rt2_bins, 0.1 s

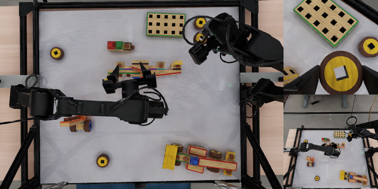R 203 -229 121, 37 32 -87, 64 -77 -1, 52. L 106 34 127, 83 6 -55, 11 -99 7, 77. Camera 0 -11 858, 0 0 -100, -1 -100 0

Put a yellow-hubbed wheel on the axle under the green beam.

0 119 146 131 128 128 147 221 141 143 128 116 137 149 8
